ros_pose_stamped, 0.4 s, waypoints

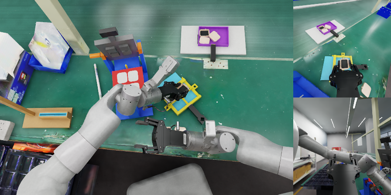R 275 -17 281, 30 82 49, 94 -35 0, 56. L 442 -201 75, 17 -76 -63, -91 -37 19, 37. Camera 142 -60 857, 37 0 -93, -31 -94 -12
right_pose: {position: {x: 0.2751, y: -0.0167, z: 0.2813}, orientation: {x: -0.413, y: -0.288, z: -0.710, w: 0.493}}
right_gripper: {position: 0.0560}
left_pose: {position: {x: 0.4420, y: -0.2008, z: 0.0746}, orientation: {x: 0.770, y: -0.471, z: 0.300, w: 0.309}}
left_gripper: {position: 0.0372}

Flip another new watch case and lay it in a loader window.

right_pose: {position: {x: 0.2750, y: -0.0165, z: 0.2813}, orientation: {x: -0.413, y: -0.288, z: -0.710, w: 0.493}}
right_gripper: {position: 0.0568}
left_pose: {position: {x: 0.4618, y: -0.2168, z: 0.0441}, orientation: {x: 0.752, y: -0.536, z: 0.312, w: 0.222}}
left_gripper: {position: 0.0241}
